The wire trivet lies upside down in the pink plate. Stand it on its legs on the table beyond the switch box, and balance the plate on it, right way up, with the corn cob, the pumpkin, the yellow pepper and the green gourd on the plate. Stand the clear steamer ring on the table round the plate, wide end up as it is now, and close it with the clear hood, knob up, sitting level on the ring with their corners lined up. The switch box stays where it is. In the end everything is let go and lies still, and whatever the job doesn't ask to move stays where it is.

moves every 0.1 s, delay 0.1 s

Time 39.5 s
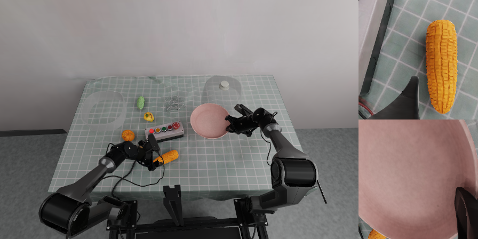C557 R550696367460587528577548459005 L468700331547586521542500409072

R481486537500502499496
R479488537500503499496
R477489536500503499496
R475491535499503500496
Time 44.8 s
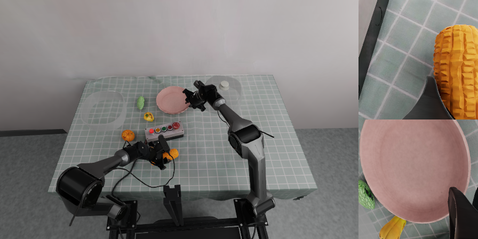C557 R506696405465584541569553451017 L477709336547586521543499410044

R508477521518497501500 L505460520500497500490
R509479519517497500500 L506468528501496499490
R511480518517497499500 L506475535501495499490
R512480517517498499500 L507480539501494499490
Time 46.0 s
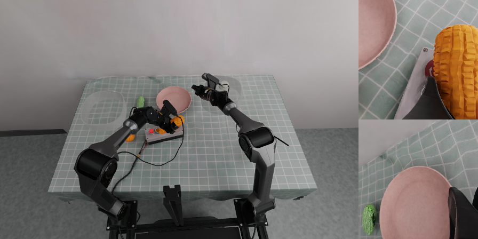C557 R518686418467557576580559490017 L486690370546584530556499417044

R525491506516501491500 L497492545501493500490
R525491504516502491500 L495494546501492500490
R526491503516502489500 L494495546502492499490
R526491502515502489500 L493495545502491499490
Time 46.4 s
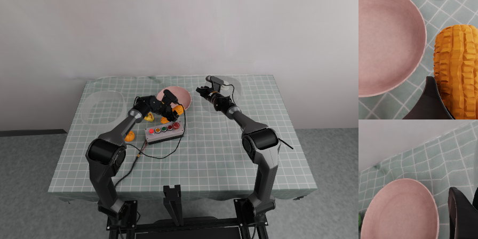C557 R525686419473547584585552499017 L486689384544583533562499421044

R526491501515502488500 L491496545502491499490
R527492500514503489500 L490497546502491500490
R527493499514504488500 L489498546502491500490
R527493497513504488500 L486500545502490500490
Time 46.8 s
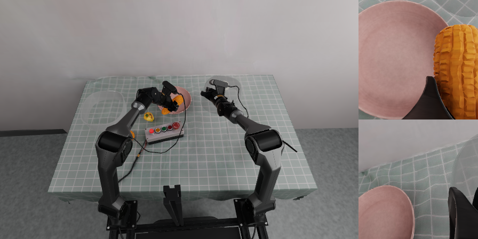C557 R534685418480537591592538505017 L485690401542582539569499428044

R527493495513504487500 L484501544502490499490
R528494495512504488500 L483501543502490499490
R528494494512505487500 L481505542502490499490
R527494493511505487500 L479509539502489499490
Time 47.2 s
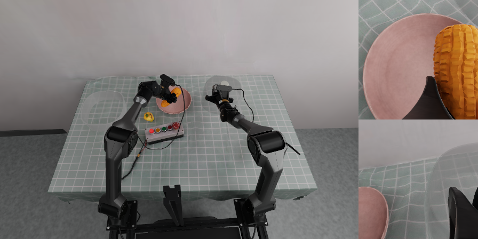C557 R542686416488528595597524505017 L482693415539581544576499435044

R525494493511505487500 L479510535502490500490
R519493495508504491500 L483506526502492500490
R517493495507504493500 L488507516502495500490
R515493495506503494500 L491509510502497500490
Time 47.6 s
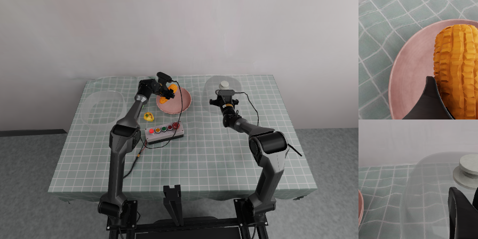C557 R547686414493522597599511504017 L478698422536580547581498441044

R515494495505503494500 L493509508502497500490
R513495496505503495500 L493509508502498500490
R511495497504503496500 L493508507502498500490
R510494498504503497500 L494506506503498500490
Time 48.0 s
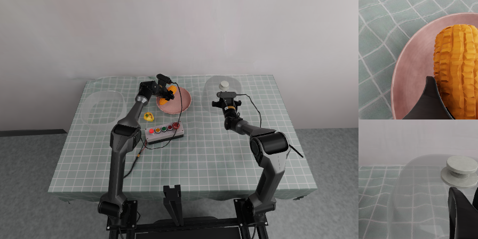C557 R550686412497519598600504503017 L477703424535581547582498442044

R510495498504503497500 L494504506503498500490
R510495498503503498500 L495503506502498500490
R510495498503502498500 L495502506
R509495498503502498500 L495501506
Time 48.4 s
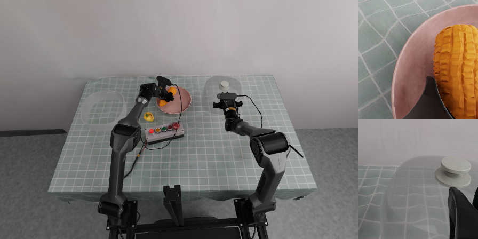C557 R552686411499516599600500501017 L477706424534581548582499443044

R507495499503502499500 L495498506503499499490
R505494500 L496496505503499499490
R504494500 L495496505
R503495500 L495497503
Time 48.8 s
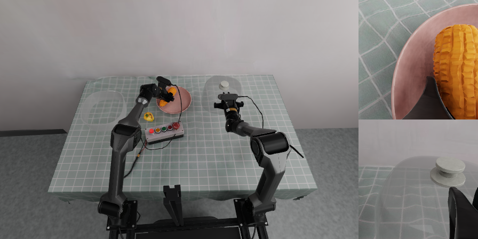C557 R553686411500515599600499500017 L477707425535580549582499443044

R503495500 L495497503
R503496500 L495497503
R502498500 L496497502
L497498501
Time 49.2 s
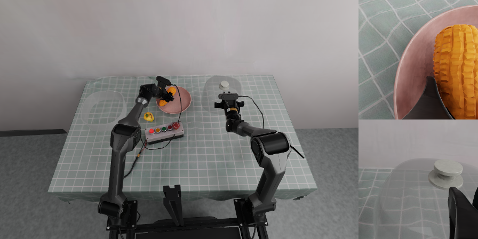C557 R554684411500514599600499500017 L476707425535580550582499443044

L499498501
hold
hold
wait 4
L500499500500500500518
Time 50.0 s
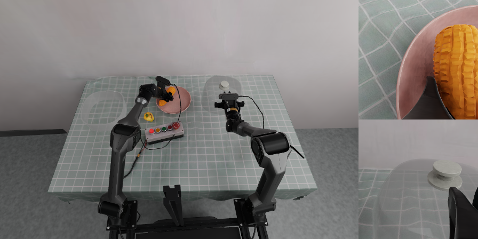C557 R554684411500514599600499500017 L476707426535579550583499444044

L500499500500500500518
L500499500500500500515
hold
hold
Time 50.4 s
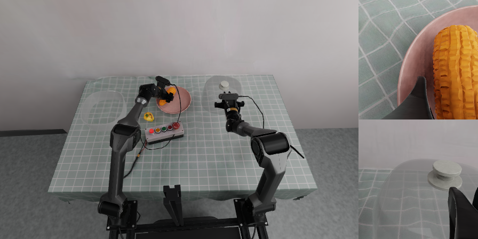C557 R554684411500514599600499500017 L476707426535579550583499444061

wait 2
L495483491
L489467482
L477459483501493501500
L467460489503487502500
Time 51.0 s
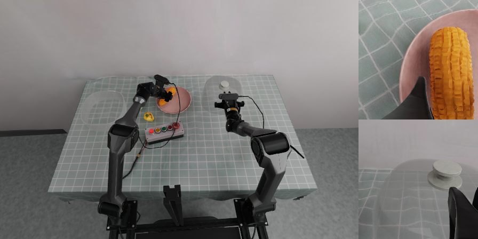C557 R554684411500514599600499500017 L473697422534579551583500444061

L461477494502482503500
L457492497501479503500
L456506495500478503500
L457513491500478503500
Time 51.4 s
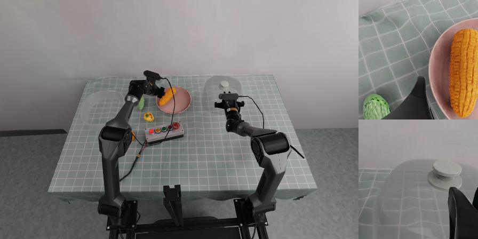C557 R554684411500514599600499500017 L460691420520579558593504463061

L470511493500484503500
L472511491501485502500
L472512489501486502500
L472513487501486502500
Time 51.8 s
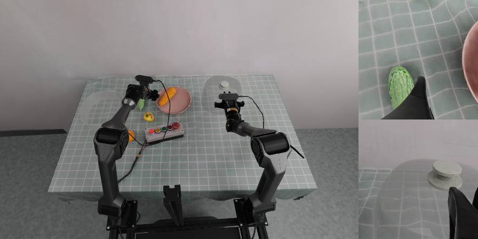C557 R554684411500514599600499500017 L450695416506580560598507481061

L475513488501488502500
L480511489501491501500
L484509491501493500500
L488507492501494500500
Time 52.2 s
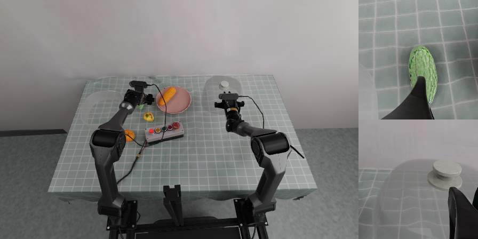C557 R554684411500514599600499500017 L443699412497580560599509492061

L490506494501495500500
L492506494501496500500
L493506495501497500500
L493505495501497500500
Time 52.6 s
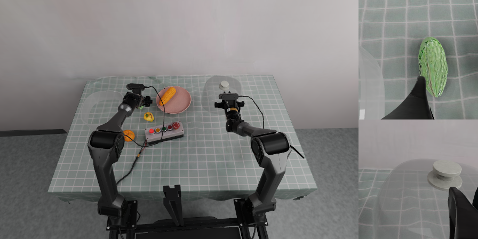C557 R554684411500514599600499500017 L440700410494580560600510497061

L493505495501497500500
L494504496
L497503498
L499502499
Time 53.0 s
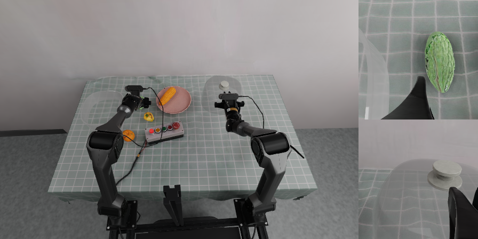C557 R554684411500514599600499500017 L438701409492580560600510500061

L500502499
L500502499
L500502499
hold
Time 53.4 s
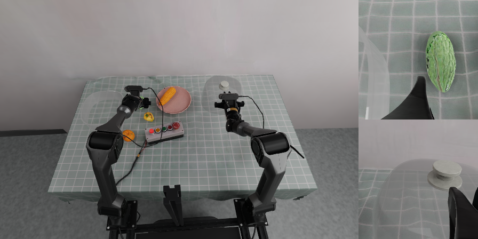C557 R554684411500514599600499500017 L438701409492580560600510500061

hold
hold
hold
L498512509500498501508
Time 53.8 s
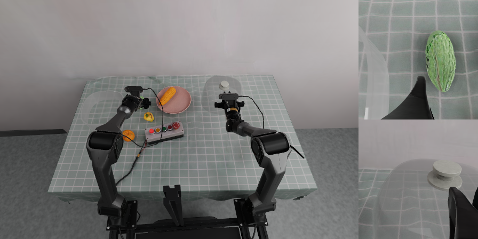C557 R554684411500514599600499500017 L438701409492579560600510500061

L497521517500497501508
L497525520500497500500
L498525519
L498521516
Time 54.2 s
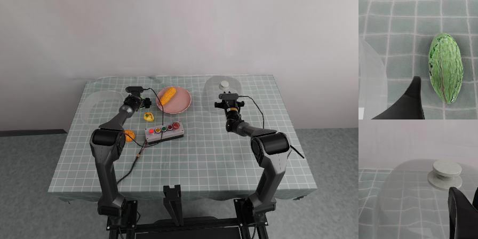C557 R554684411500514599600499500017 L437708414490579560599510503068

L498517515
L499514513
L499512510
L499511509
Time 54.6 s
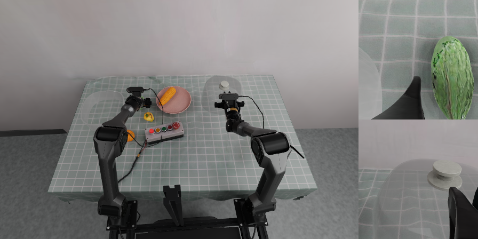C557 R554684411500514599600499500017 L437712417490579560599510503068

L499510508
L499510508
L499510508
L500509507
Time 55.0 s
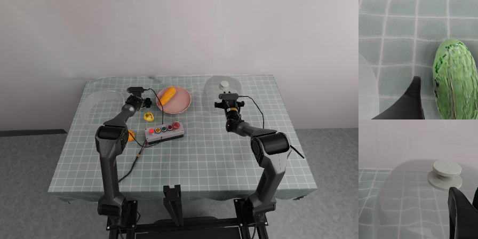C557 R554684411500514599600499500017 L436714419490579560599510503068

L500507504
L501505503
L501503503
L500504502
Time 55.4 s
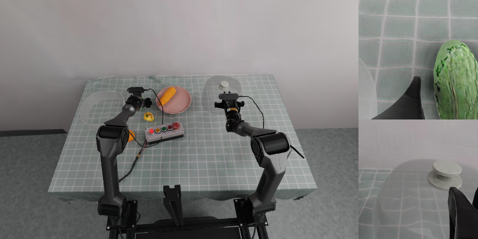C557 R554684411500514599600499500017 L436715420490579560599510503068

L500504502
L500503501
L500502501
hold
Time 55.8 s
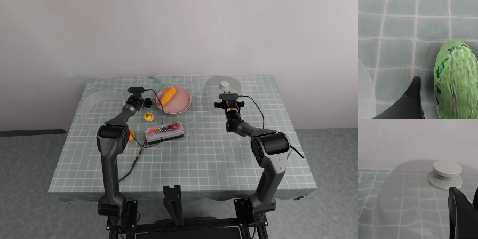C557 R554684411500514599600499500017 L436716420490579560599510503068

hold
hold
hold
L500500500500499500460
L500500500500499500460
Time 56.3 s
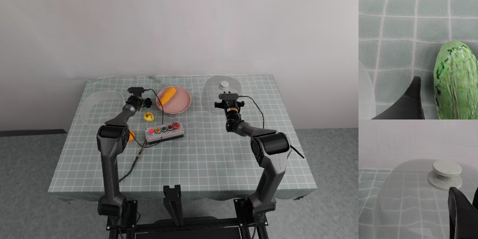C557 R554684411500514599600499500017 L436716420490579560599510503054

L500500500500499500460
L500500499500499500460
L501500499500500501460
L501500499499500501460
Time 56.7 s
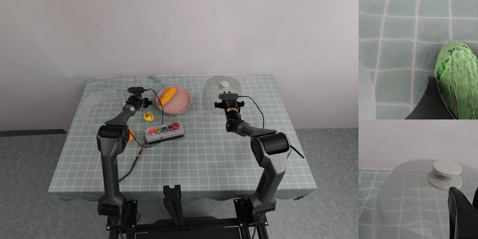C557 R554684411500514599600499500017 L436716420490579560599510504042

hold
hold
L504479502500500500490
L508458504501501499490
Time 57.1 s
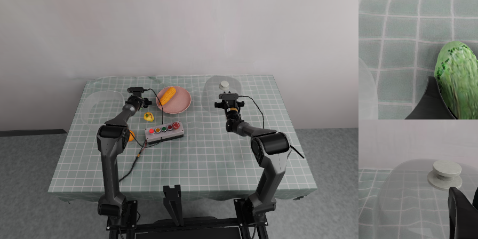C557 R554684411500514599600499500017 L435716420489579560599511504042

L523446510504503498490
L538441516506505497490
L546453515506506497490
L547466511504506497490
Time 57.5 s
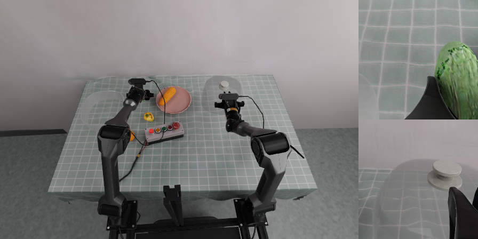C557 R554684411500514599600499500017 L444698426492576564600509501042

L545480508502506497490
L531491504500504498490
L532494501499505498490
L536494500499505498490
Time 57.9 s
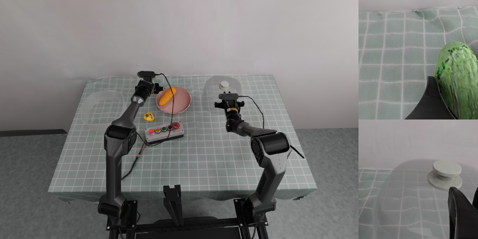C557 R554684411500514599600499500017 L456693428497575566600507496042

L543492499500506497490
L536494498500505497490
L536495496499505497490
L538496495498505498490
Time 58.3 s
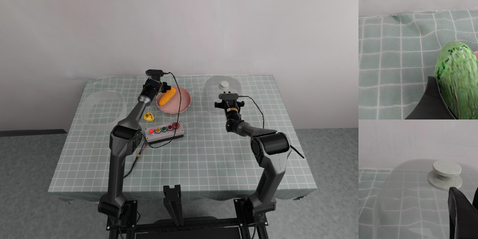C557 R554684411500514599600499500017 L467691428502575566599505491042

L543496493498506498490
L535497493498506498490
L536498490498506498490
L537499488497506498490
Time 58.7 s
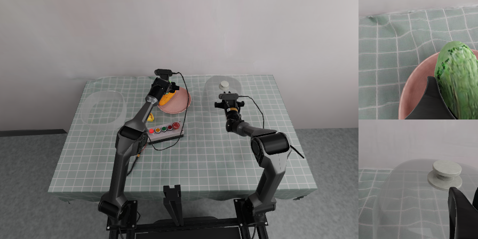C557 R554684411500514599600499500017 L478690426506576565599504486042

L541499486497507498490
L534499488497506498490
L532508486497506498490
L531516485496505499490
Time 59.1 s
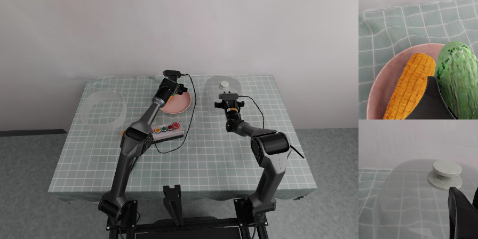C557 R554684411500514599600499500017 L489690422511577562598502480042

L531521484496505499490
L524516488497504499490
L515519494499503498490
L507520498
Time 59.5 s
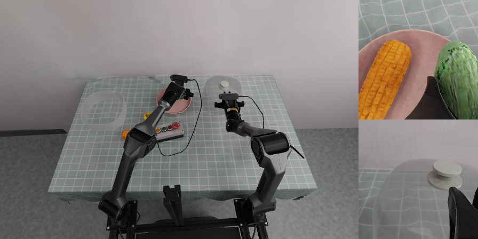C557 R554684411500514599600499500017 L497696418514580558597502475042

L504520500
L503514501
L502508502
L502506502
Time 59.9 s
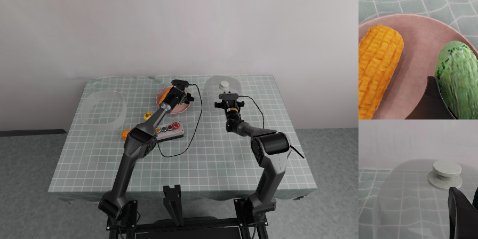C557 R554684411500514599600499500017 L497703417515580557597500475042

L501507501
L501507501
L500508501
L501507501
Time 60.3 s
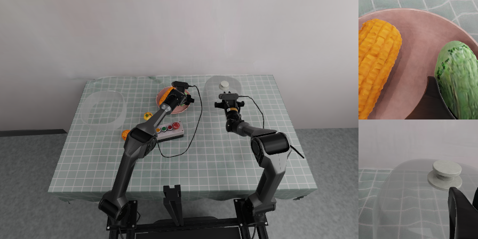C557 R554684411500514599600499500017 L498706417515580558597500475042

L501505501
L501502501
hold
hold
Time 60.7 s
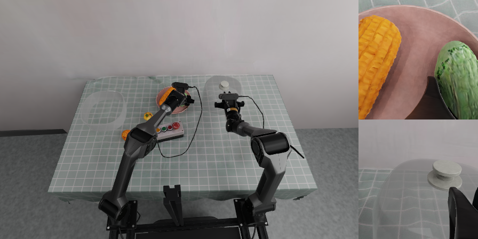C557 R554684411500514599600499500017 L498707417515580558597500475042

hold
L500501501500500500514
L500501501500500500514
L500501500500500500512
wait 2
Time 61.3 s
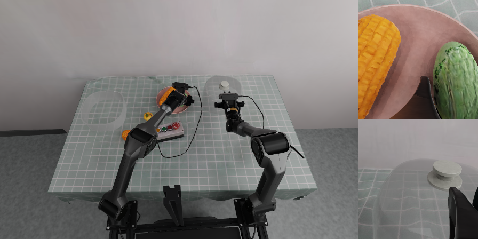C557 R554684411500514599600499500017 L498707418516580558597500475055

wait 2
L496481489
L492463477
L481460475
L472463479500499500500
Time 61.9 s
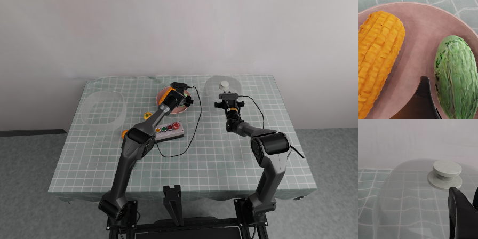C557 R554684411500514599600499500017 L495700412515580558597500475055

L465474483
L472486490
L471491490500499499500
L468492488500499498500
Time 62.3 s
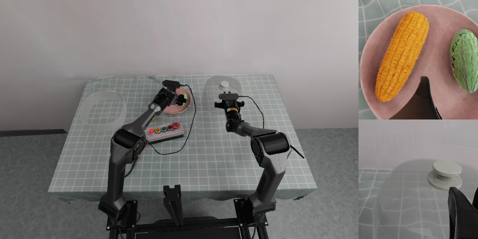C557 R554684411500514599600499500017 L486694409513581558597501476055

L463492485499498498500
L471492489
L471493487
L469494483500498499500
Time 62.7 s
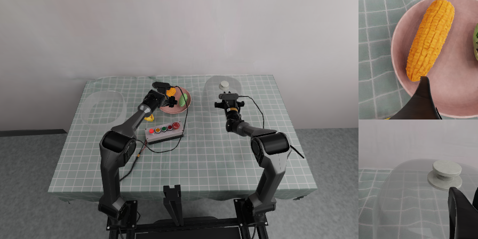C557 R554684411500514599600499500017 L475693405512581557598500479055

L466494479
L473494485
L473495484501498498500
L472497480501497498500
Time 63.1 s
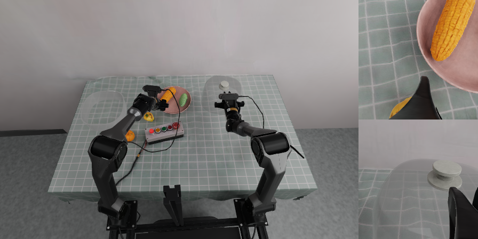C557 R554684411500514599600499500017 L463692398511581557598500481055

L468498475501497498500
L475497481
L476497480501497499500
L475499476501497499500
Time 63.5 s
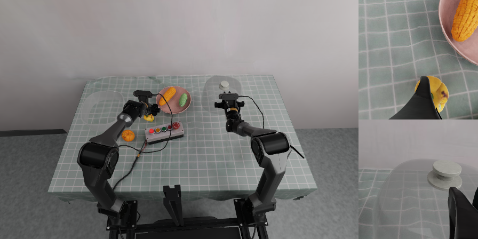C557 R554684411500514599600499500017 L454693391510581557599499484055

L471501472501496499500
L477500479501497499500
L479501478501497499500
L478502474501497499500
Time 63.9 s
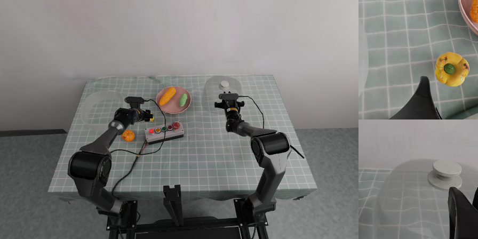C557 R554684411500514599600499500017 L445694383508581558599499488055

L475504468501496499500
L481502476501497499500
L482503475502496499500
L481505472502496500500
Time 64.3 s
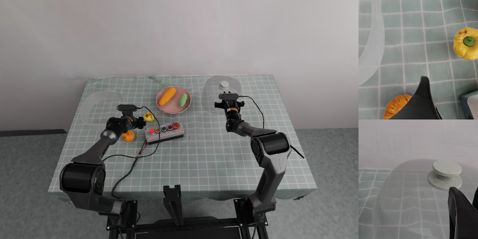C557 R554684411500514599600499500017 L438695374506581558600499492055

L479507468502495500500
L483505475501496500500
L487504479501497499500
L489504481501497499500
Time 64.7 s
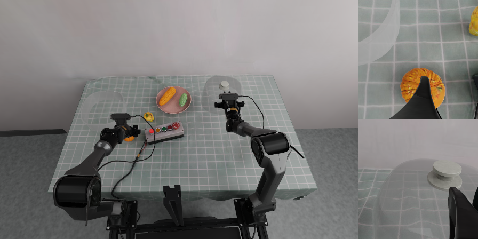C557 R554684411500514599600499500017 L432698364502581559600500496055

L491504482501497500500
L492504485501497500500
L493503488
L494502490
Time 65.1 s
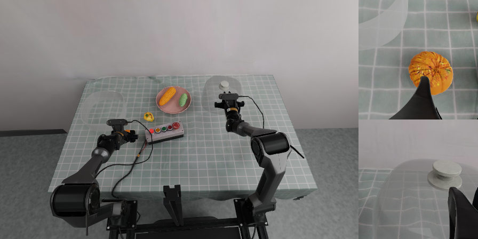C557 R554684411500514599600499500017 L429699360501580559600500499055

L495501491501499500500
L496501492
L496501492501498500500
L496501492
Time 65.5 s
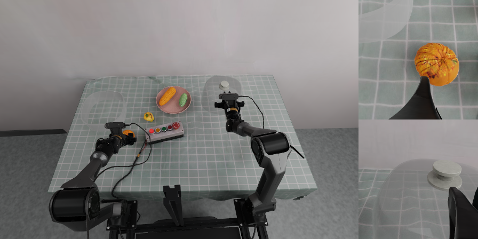C557 R554684411500514599600499500017 L427700356500580560600500500055

L497500494
L498500497
hold
hold
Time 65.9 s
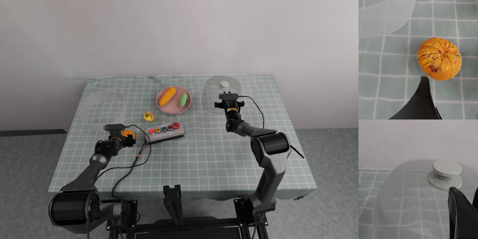C557 R554684411500514599600499500017 L427701355499580560600500501055

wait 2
L498511508500499500535
L497520516501499500535
L497525518500499500520
L498525517
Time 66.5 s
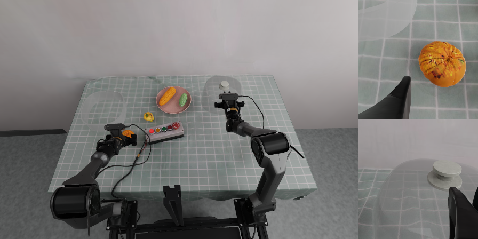C557 R554684411500514599600499500017 L426705359499579561600501501089

L499521514
L500517513
L500513512
L500510511
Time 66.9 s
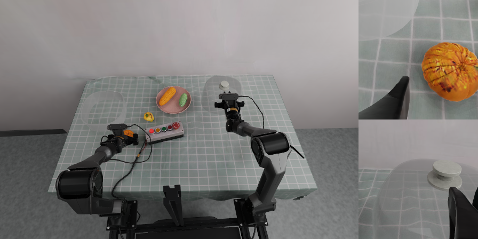C557 R554684411500514599600499500017 L426711362498580560600501502089

L500508510
L501507510
L501507509
L501508509
